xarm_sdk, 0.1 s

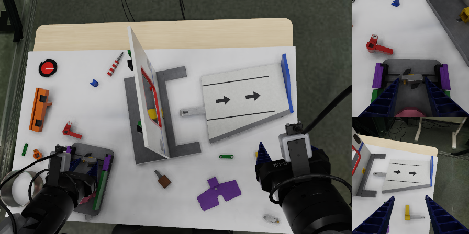R 244 -319 201, 72 19 -67, 26 -97 0, 60. L 205 149 27, 66 -9 -74, -15 -99 0, 50. Camera 155 -203 856, 21 13 -97, 3 -99 -13
right.set_servo_cartesian([244.1, -319.4, 201.0, -179.9, -48.2, 15.0])
right.set_gripper_position(493)
left.set_servo_cartesian([205.2, 149.4, 27.1, -179.6, -41.8, -8.6])
left.set_gripper_position(410)

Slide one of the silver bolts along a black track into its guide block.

right.set_servo_cartesian([244.0, -319.3, 201.2, -179.9, -48.2, 15.0])
right.set_gripper_position(497)
left.set_servo_cartesian([205.1, 149.2, 27.0, -179.5, -42.3, -8.3])
left.set_gripper_position(360)
